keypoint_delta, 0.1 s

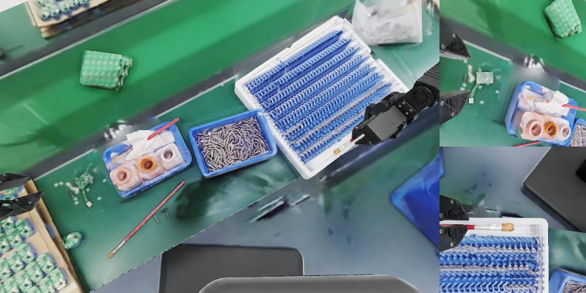R 344 755 241, -15 98 -11, -59 0 81, 7. L -416 697 101, 34 87 37, 74 0 -67, 46. Camera 854, 0 96 27, 100 0 0

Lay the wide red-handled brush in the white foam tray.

R501502499495500506503500494 L500500500497500503503500497
